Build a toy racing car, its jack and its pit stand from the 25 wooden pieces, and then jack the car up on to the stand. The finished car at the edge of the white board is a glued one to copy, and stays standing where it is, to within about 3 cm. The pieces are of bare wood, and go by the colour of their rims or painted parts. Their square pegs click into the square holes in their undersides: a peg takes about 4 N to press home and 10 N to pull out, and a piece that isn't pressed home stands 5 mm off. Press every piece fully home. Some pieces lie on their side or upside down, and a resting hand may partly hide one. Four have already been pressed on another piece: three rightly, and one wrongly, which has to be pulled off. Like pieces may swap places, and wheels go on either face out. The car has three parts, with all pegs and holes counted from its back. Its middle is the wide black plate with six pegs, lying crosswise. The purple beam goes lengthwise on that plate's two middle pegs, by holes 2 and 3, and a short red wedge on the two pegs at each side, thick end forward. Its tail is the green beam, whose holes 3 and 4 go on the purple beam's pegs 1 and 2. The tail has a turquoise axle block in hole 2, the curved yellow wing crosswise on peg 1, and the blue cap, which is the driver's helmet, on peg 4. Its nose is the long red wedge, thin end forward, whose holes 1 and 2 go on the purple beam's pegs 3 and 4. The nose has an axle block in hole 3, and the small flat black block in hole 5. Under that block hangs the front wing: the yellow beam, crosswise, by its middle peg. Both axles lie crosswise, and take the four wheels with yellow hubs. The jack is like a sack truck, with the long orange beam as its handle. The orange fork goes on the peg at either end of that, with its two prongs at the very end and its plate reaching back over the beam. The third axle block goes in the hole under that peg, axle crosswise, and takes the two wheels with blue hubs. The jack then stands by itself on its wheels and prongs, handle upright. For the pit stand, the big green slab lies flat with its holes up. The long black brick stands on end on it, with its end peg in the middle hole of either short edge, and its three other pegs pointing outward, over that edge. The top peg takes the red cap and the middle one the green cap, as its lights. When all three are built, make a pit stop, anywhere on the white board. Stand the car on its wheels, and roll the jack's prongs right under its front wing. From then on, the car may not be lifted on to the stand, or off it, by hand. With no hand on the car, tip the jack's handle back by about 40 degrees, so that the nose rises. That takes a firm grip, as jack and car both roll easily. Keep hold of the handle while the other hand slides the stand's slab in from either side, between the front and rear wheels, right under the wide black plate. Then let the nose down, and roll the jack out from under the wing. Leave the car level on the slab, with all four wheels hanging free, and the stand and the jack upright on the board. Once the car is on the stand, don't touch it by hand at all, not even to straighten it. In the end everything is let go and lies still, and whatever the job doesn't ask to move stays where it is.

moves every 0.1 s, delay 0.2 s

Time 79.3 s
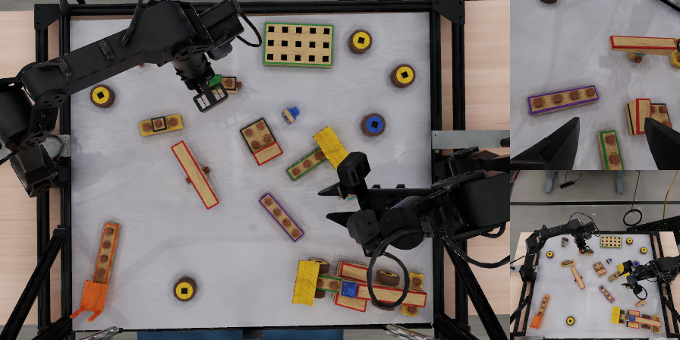C589 R535668234427567490468479592045 L470692302500600499450501587000

R514489495487502501500
R506492499495501500500
R502498500
hold
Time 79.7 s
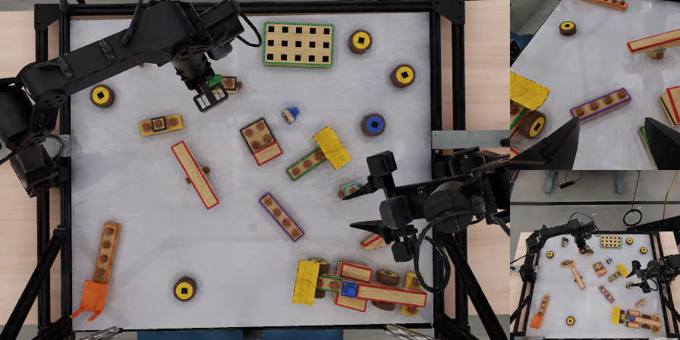C589 R542665232424562479473499596045 L470692302500600499450501587000

hold
hold
L499504500
L500507499
L500509500
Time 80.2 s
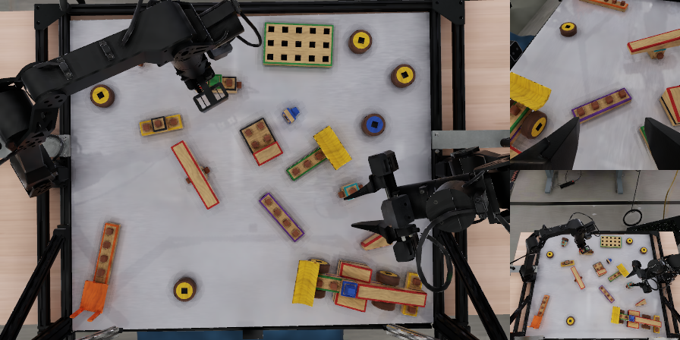C589 R542665232424562479473499596045 L470693302499600499450501587000

L500508500
L500507500
L500507500
L499507500
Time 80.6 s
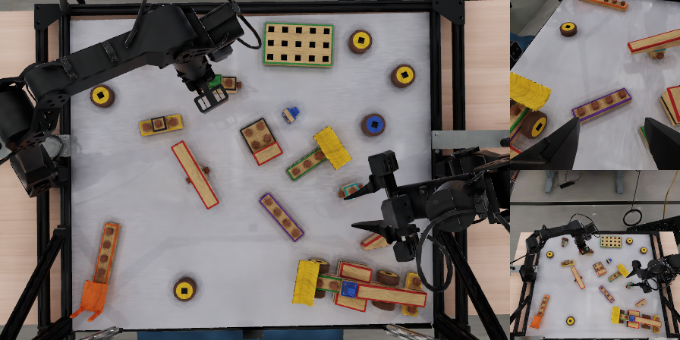C589 R542665232424562479473499596045 L470696302500600499450501587000

L499507499
L499506499
L499505499
L499504499
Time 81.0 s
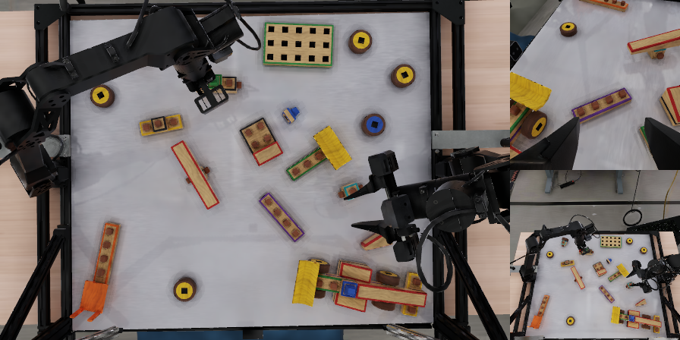C589 R542665232424562479473499596045 L470697302500600499450501587000

L498504499
L499503499
L499504499
L500499499
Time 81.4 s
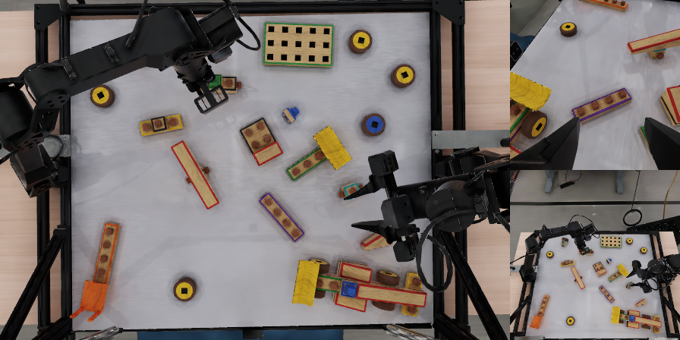C589 R542665232424562479473499596045 L470697302501600500450501587000

L500494500
L500496500
hold
hold
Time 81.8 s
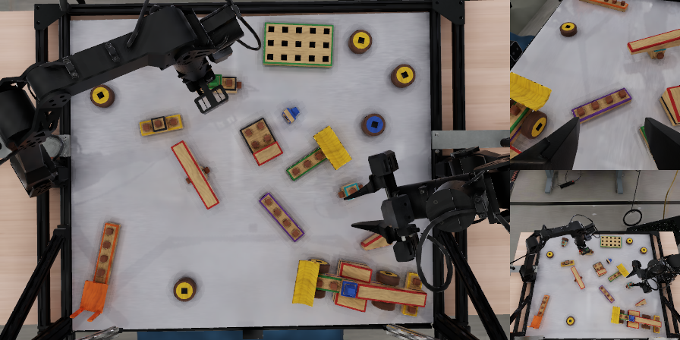C589 R542665232424562479473499596045 L470696302499600499450501587000

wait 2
L500491500500500500540
L500481499500500500540
L507476483500512500540
L513476466500524500522
